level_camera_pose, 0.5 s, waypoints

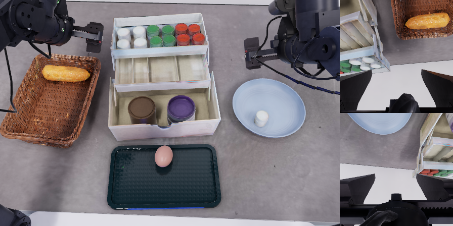R 217 485 490, -16 71 69, -98 -1 -21, 87. L -213 484 530, 12 77 63, -98 -1 21, 87. Camera 715, 0 83 56, 100 0 0
R554621372484571569402499479087 L447621382512577563402499521087

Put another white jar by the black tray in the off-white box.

done
